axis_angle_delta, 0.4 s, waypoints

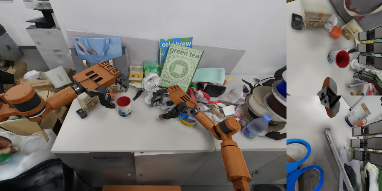R 552 -99 47, -31 49 -81, -94 -3 34, 66, tips -132 -48 136, -169 -123 131, -144 -151 130, -123 -178 113. L 533 146 171, -11 3 -99, 99 11 -10, 92, tips -133 47 138, -184 152 124, -160 181 123, -132 205 111. Base. Head 0 46. Camera 85 1 664, 69 0 -72, 1 -100 1

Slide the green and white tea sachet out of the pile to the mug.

right position: -0.5 0.2 0.0; rotation: -0.25 0.97 0.04 0.3; gripper: 6.6; thumb: 0.0 0.0 0.0; index: 0.0 0.0 0.0; middle: 0.1 0.0 0.0; ring: 0.0 0.0 0.0
left position: 0.0 0.0 0.0; rotation: -0.85 0.47 0.24 0.1; gripper: 9.2; thumb: 0.0 0.0 0.0; index: 0.0 0.0 0.0; middle: 0.0 0.0 0.0; ring: -0.1 0.1 0.0
base: 0.0 0.0 0.0
head: 0.0 -0.1
